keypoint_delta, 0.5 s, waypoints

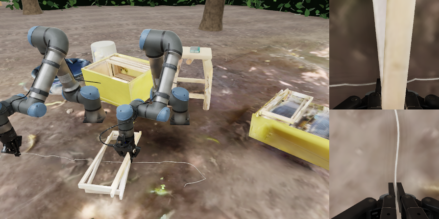R -806 811 814, 0 100 1, 6 -1 100, 6. L -193 824 783, -2 100 -7, -100 -1 9, 24. Camera 854, 0 54 84, 100 0 0

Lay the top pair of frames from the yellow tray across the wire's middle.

R500500500500500505499500493 L500498500469500503531500497
